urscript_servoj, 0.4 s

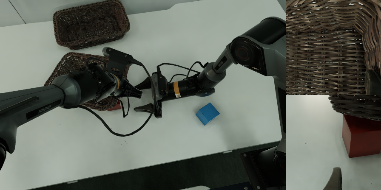R joints 25 135 -48 -57 -61 5, 292 15 44, 16 90 -40, 98 -17 0, 75. L joints -42 103 -53 23 21 -29, 310 66 120, 39 -19 -90, -52 -85 -5, 13. Camera 7 56 689, 41 -9 -91, -20 -98 0
servoj([0.4434, 2.3616, -0.8443, -1.0020, -1.0607, 0.0870]) # right
rq_move(63) # right
servoj([-0.7344, 1.7954, -0.9310, 0.3930, 0.3605, -0.5093]) # left
rq_move(222) # left

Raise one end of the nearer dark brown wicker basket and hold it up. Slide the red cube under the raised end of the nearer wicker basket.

rq_move(61) # right
servoj([-0.7382, 1.7845, -0.9228, 0.3968, 0.3658, -0.5190]) # left
rq_move(122) # left
